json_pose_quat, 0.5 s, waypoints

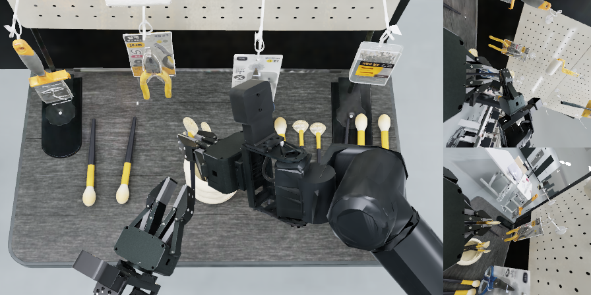R 497 56 292, 49 69 -53, 61 -70 -35, 7. L 431 74 254, 90 -38 19, -43 -85 30, 25. Camera 132 -9 1143, 39 2 -92, 5 -100 0
{"right": {"position": [0.497, 0.056, 0.292], "rotation": [0.310, -0.845, -0.228, -0.371], "gripper": 0.007}, "left": {"position": [0.431, 0.074, 0.254], "rotation": [0.269, 0.635, -0.029, 0.723], "gripper": 0.025}}

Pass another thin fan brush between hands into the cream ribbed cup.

{"right": {"position": [0.517, 0.043, 0.285], "rotation": [0.223, -0.815, -0.193, -0.499], "gripper": 0.000}, "left": {"position": [0.423, 0.079, 0.283], "rotation": [0.289, 0.733, -0.090, 0.610], "gripper": 0.026}}
